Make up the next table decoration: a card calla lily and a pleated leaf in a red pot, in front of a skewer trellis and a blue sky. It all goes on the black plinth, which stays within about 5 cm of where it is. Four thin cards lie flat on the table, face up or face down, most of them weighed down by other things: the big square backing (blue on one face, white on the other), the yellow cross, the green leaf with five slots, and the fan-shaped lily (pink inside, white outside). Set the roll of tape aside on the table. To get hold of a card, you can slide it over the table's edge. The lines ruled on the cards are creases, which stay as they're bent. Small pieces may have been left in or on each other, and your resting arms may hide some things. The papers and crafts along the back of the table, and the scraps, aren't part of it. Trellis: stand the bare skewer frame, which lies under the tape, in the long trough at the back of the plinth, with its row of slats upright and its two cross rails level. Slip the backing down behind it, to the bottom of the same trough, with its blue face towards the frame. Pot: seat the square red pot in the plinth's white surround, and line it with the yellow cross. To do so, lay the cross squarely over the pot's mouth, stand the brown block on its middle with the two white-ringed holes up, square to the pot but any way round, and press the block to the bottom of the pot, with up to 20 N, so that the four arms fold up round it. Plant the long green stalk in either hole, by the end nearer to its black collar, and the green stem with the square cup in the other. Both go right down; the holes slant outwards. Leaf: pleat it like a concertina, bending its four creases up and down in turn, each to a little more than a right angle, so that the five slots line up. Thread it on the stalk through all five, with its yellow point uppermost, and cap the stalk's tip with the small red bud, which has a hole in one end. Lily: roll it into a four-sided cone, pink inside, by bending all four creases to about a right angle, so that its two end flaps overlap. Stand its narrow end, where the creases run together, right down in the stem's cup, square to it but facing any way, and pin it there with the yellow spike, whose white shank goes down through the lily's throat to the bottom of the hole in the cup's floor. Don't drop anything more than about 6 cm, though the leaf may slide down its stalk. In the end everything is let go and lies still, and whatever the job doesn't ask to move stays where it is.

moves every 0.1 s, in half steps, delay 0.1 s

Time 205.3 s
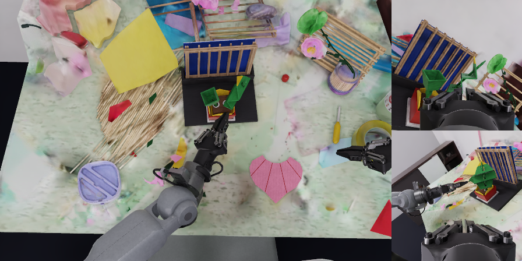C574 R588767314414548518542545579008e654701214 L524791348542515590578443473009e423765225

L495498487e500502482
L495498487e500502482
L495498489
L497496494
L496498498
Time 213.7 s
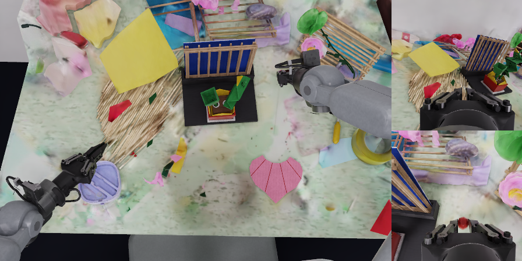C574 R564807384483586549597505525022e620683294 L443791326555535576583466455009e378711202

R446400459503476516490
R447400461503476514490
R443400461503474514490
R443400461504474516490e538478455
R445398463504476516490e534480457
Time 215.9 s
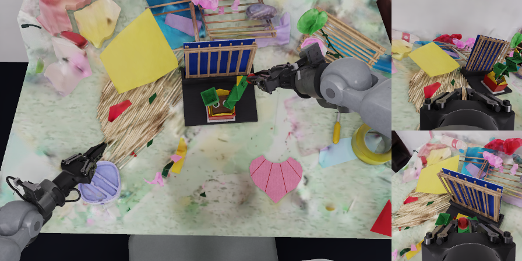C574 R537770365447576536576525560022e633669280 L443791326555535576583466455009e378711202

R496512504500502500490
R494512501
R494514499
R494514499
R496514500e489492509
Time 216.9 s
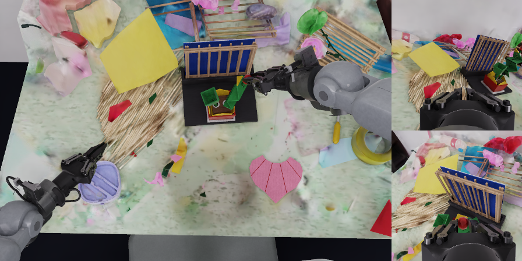C574 R535775366447576537576524560022e630669283 L443791326555535576583466455009e378711202

R500504498
R500504498
hold
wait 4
R500500500500500500514
R500500500500500500512
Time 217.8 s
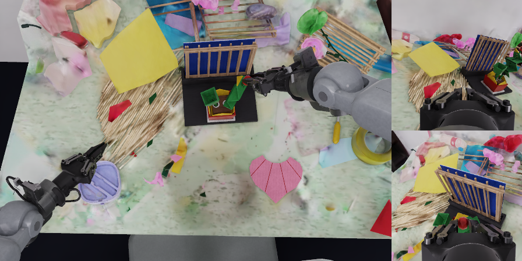C574 R535775365447576537576525560022e630669283 L443791326555535576583466455009e378711202

R500500500500500500510
hold
hold
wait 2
R524466484
R547430468
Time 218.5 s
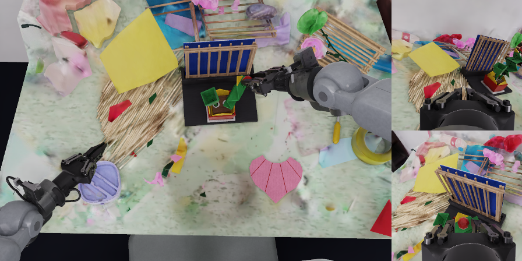C574 R537774364447577535576524560033e631668281 L443791326555535576583466455009e378711202

R536440481
R512470499
R502496498
hold
hold
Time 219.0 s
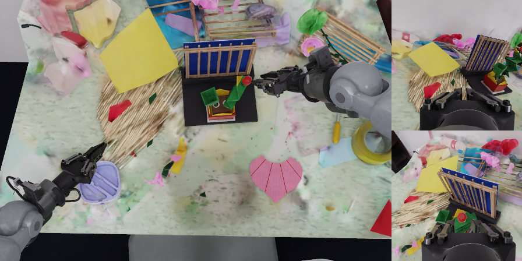C574 R541767362447576537576524560033e636667275 L443791326555535576583466455009e378711202

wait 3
R504522478497494494540
R510546459493488485540
R511558449492486481540
R504540462495492487527
R506540462495492487515e476474518
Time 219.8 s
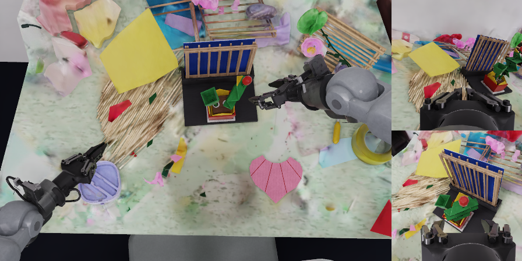C574 R543775354452583530574520564082e634666276 L443791326555535576583466455009e378711202

R508550457494488483506e468468525
R511556449492486479500
R505536466495490486500
R505540464495490486500
R510550457494488483500e459476532
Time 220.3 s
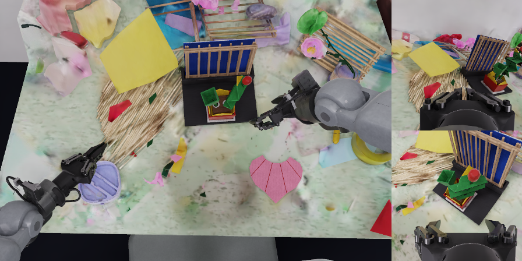C574 R546785345461590522570513570088e629661281 L443791326555535576583466455009e378711202

R511560445492486481500e448472539
R509540463495490486500
R507538467495490486500
R510548457494490483500
R511558445492486479500e438488544
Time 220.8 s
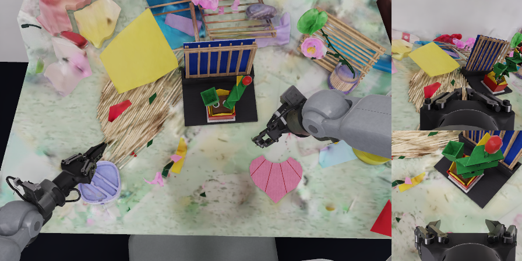C574 R548797334472595514565508575088e620658288 L443791326555535576583466455009e378711202

R506542460493490485500e440482537
R507542465495490486500
R510550459494488483500
R511556447492486481500
R508542461495490486500e439500532
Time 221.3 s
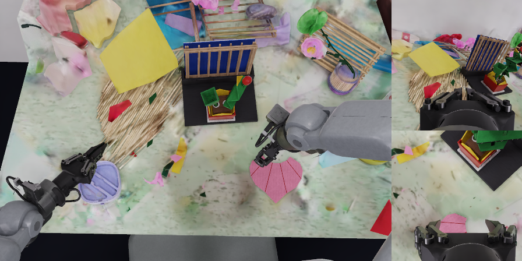C574 R550807325484598507559504580088e609658295 L443791326555535576583466455009e378711202

R505534466495492487500e439498528
R509532473495490487500
R506530474497492490500
R506526480497494492500
R504520480497496494500e456500516
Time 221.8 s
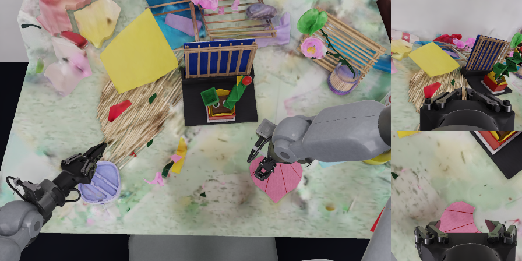C574 R552815317493600503554502584088e598659301 L443791326555535576583466455009e378711202

R501516486499496494500e455496514
R503512490499496494500
R501512492
R503512492498498496500
R503512492e467500509
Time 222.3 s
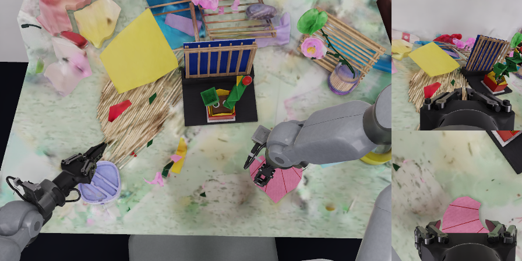C574 R553818314497600500552501585088e592660304 L443791326555535576583466455009e378711202

R501510494500496496500e465498509
R502506496
hold
hold
hold
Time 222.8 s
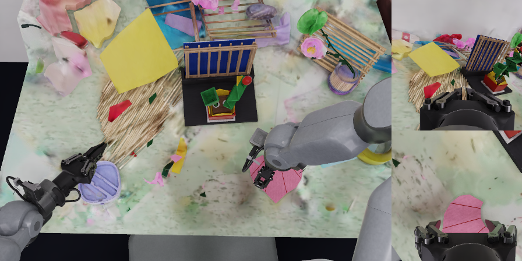C574 R553820313499600500551500586088e588660305 L443791326555535576583466455009e378711202

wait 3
R500516500
R500530500
R500532500
R500526500
R500520502
R498516502
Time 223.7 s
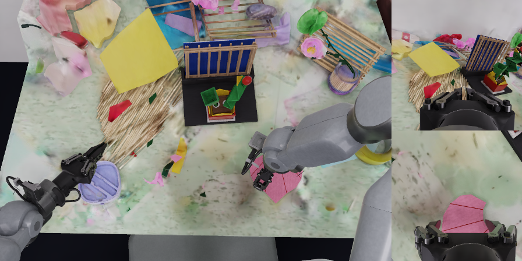C574 R553826313499600500551500586088e586665307 L443791326555535576583466455009e378711202

R498514504
R498512502
R498512502
R498510502
R498510504
